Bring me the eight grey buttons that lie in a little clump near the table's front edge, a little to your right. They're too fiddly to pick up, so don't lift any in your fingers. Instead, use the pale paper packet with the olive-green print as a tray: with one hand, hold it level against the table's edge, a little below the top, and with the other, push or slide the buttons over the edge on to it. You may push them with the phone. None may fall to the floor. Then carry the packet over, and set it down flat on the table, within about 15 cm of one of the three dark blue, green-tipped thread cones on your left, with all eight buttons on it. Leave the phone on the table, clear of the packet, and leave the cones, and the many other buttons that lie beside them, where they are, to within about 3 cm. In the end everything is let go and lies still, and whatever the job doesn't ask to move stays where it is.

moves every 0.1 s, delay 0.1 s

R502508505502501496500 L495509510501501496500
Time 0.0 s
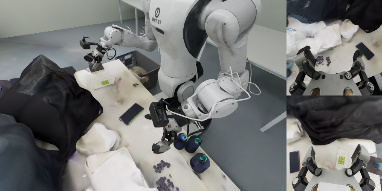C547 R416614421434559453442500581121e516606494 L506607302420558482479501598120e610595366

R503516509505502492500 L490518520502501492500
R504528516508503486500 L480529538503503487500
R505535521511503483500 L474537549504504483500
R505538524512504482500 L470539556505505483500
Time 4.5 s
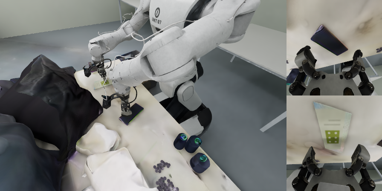C547 R427661448500600501457499590121e479588505 L478657369501600504486496599120e519541325

L498499469495491501500e493476506
L496499466494491501500
L496499465493490501500
L497499467494490501500
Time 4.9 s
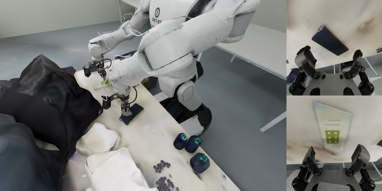C547 R427661448500600501457499590121e479588505 L478657367501600503484497599120e518538326

L498498479497493501500
L501499489499495500500
L502499495500496499500
L501500497
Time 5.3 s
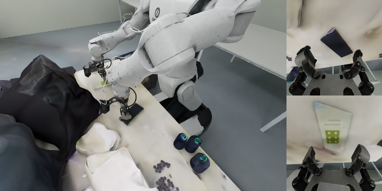C547 R427661448500600501457499590121e479588505 L477657362500600500479500598120e518536326

hold
hold
hold
hold
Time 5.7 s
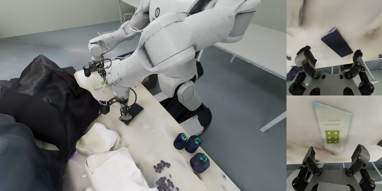C547 R427661448500600501457499590121e479588505 L477657361500600500478500597120e518536326

R500504500500500500485 L500503500500493500469
R500507500500500500485 L500506500500486500469
R501513500500500499489 L501512500500476500479
R502518499e493494501 L501516500500468500495
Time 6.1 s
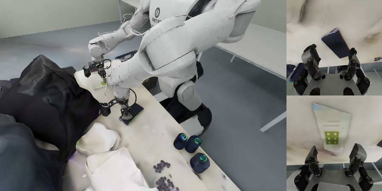C547 R426663448500600501457499590106e478588505 L477659361499600499459501591090e520540324

R503519500e492492502 L502518501501467500500
R500515504 L502518502502469500500e508523498
R500513502 L502519502502479499500e499512506
R501513499 L500520498499490500500
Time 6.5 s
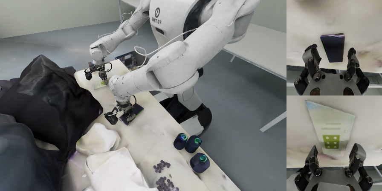C547 R426669448500600501457499590106e477587505 L477666361500600500425500566090e523550323

R502510498 L501516499499496500500
R502507499e494494501 L503511501
R502504499e494493502 L501505502e493495507
R499501503 L501503501e493493506
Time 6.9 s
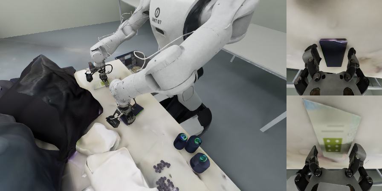C547 R427672448501600501457500590106e476587504 L478671361500600500423500563090e523552325

L499500498
hold
hold
hold
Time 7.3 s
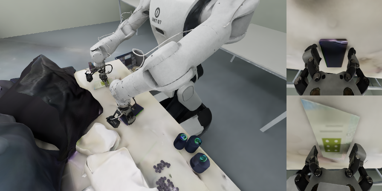C547 R427672448501600501457500590106e476586505 L478671360500600499423500564090e521551326

L500501500
L500502500
L500503500
L501504500e493495507
L501504500e492493508
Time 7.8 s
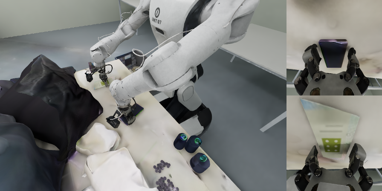C547 R427672448501600501457500590106e476586505 L478672361500600500423500563090e521551327

L500503497
L500500500
hold
hold
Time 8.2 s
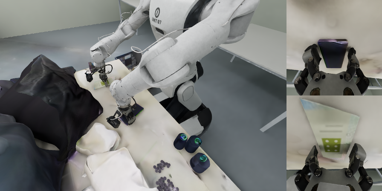C547 R427672448501600501457500590106e476586505 L478672361500600500423500564090e519549328

hold
L500499500
L500498500
hold
hold
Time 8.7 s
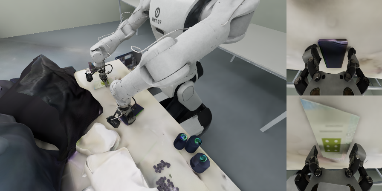C547 R427672448501600501457500590106e476586505 L478672361500600499423500564090e519549328

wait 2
R500502500500500500495
R500503500500500500495
R501503499500499500495
R501503498
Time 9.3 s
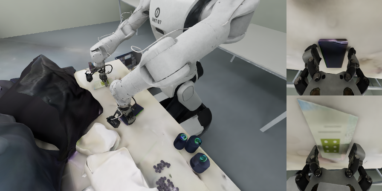C547 R426673449500600501457499590101e475586505 L478672361500600499423500564090e519549328

R501504498e495495500
R501504498e494494501
R501504500
R500500500
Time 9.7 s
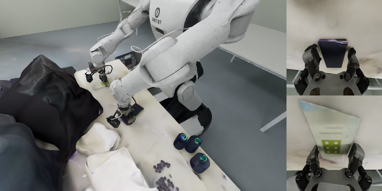C547 R426673448500600500456500590100e474585505 L478672361500600499423500564090e519549328

hold
R500499500
hold
R500499500500500500495 L500500500501500500460
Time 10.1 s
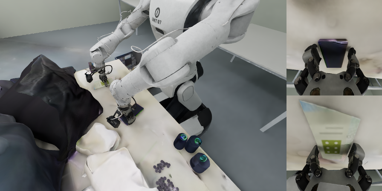C547 R426673448500600501456500590100e474584505 L478672361500600499423500564090e519549328

R500499501500500500495 L500500500501500500460
R501499500500500500495 L500500500500500500460
R501500500500500500495 L500500500500500500460e497497503
R501500499500500500495 L500500501500500500460e497497503
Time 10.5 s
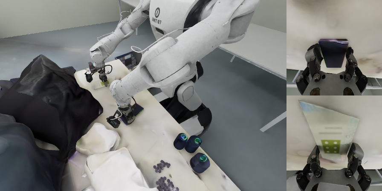C547 R426673448500600501456499590093e474584505 L478671361500600500423500563078e519549328

R501500500500500500495
R501500500500500500495
R501501500500500500495
hold
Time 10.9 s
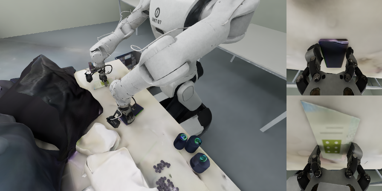C547 R426673448500600501456500590090e474584505 L478671361500600500423500564078e518548328

hold
R500500500500500500508
hold
hold
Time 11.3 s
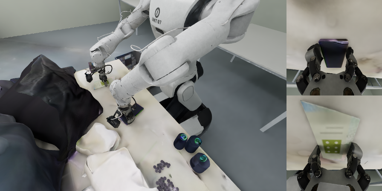C547 R426673448500600501456500590090e474584505 L478671361500600500423500564078e518548329

R500495500499500501500 L500498499499500501490
R500489500 L500497499498500502490
R507482500498499503500 L501496504498496502490
R514479500497499504500 L500495508498491502490e497497503
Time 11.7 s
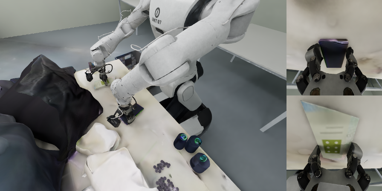C547 R427669448498600500456500590090e475583509 L478671361498600497421500562078e518548329

R534485502498496502500 L501496516499487501490e496500506
R548491503499494501500e510485528 L501497518499485501490
R560496504500493500500e512486527 L501499522500482500490
R563497506501493500500 L502500524501481500490
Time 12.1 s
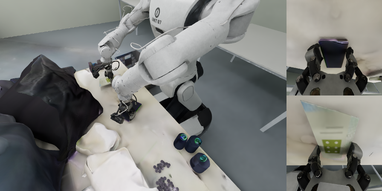C547 R444665449495600498451500587090e479578518 L479669367498600494409501542078e518549330

R566498504500493500500 L501500524501482500490
R566498504500493499500 L501500523501482500490e497508509
R566498505500492499500 L500500523501481500490
R565497504500492499500 L500499521500481501490
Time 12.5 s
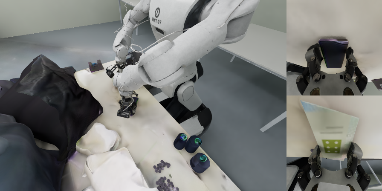C547 R469664451494600498443499582090e485575526 L480669376500600495401500516078e517554333

R566497505501493499500e519503510 L501500522500481501490
R566498504500493499500e522507508 L502500524501481500490
R569498503499494498500 L502500524501481500490
R567498504500494498500 L501499522501481500490
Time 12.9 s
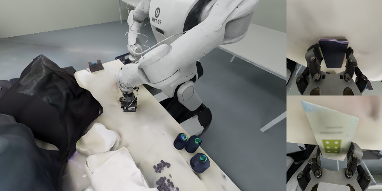C547 R494664453494600498436497577090e493576529 L481669384500600494401499487078e517558337

R561502507500495498500 L501500523501481500490
R556505510500496498500e537507509 L500500523501481500490
R548510515 L502500523501482500490
R542513516 L503500521501483500490
